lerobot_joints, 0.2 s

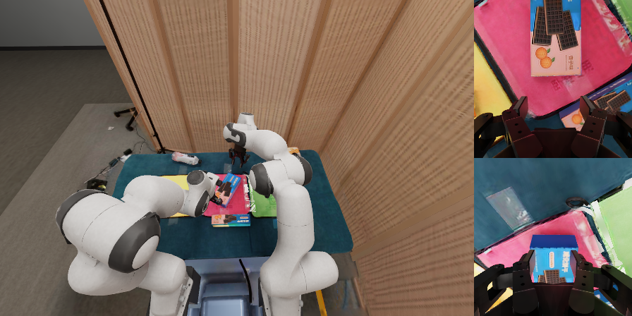R joints 12 43 5 -81 10 108 -8, 624 -33 119, -31 15 -94, -44 -90 1, 44. L joints -9 -9 -16 -166 -13 169 -33, 367 94 124, 19 -9 -98, -44 -90 0, 66. Camera -116 -47 1087, 63 1 -78, 3 -100 0
{"right_j1.pos": 11.7, "right_j2.pos": 42.7, "right_j3.pos": 4.9, "right_j4.pos": -80.6, "right_j5.pos": 9.9, "right_j6.pos": 107.6, "right_j7.pos": -8.0, "right_grip.pos": 52, "left_j1.pos": -9.4, "left_j2.pos": -9.4, "left_j3.pos": -16.3, "left_j4.pos": -165.7, "left_j5.pos": -12.5, "left_j6.pos": 168.7, "left_j7.pos": -33.2, "left_grip.pos": 78}

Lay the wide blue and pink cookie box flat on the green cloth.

{"right_j1.pos": 11.7, "right_j2.pos": 44.7, "right_j3.pos": 4.9, "right_j4.pos": -82.1, "right_j5.pos": 10.0, "right_j6.pos": 111.0, "right_j7.pos": -8.7, "right_grip.pos": 53, "left_j1.pos": -8.0, "left_j2.pos": -1.3, "left_j3.pos": -16.9, "left_j4.pos": -165.0, "left_j5.pos": -7.5, "left_j6.pos": 175.6, "left_j7.pos": -36.9, "left_grip.pos": 53}
